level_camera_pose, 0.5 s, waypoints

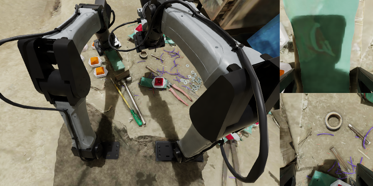R 33 381 379, -13 89 44, 96 0 28, 72. L -158 470 431, -5 96 27, 88 -8 47, 71. Camera 563, 1 93 37, 100 -1 0
R508595345487589544596500528072 L461618358495596527588492547071

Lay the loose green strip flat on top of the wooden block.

R508595345487589544596500528071 L459608355496596527591492541072
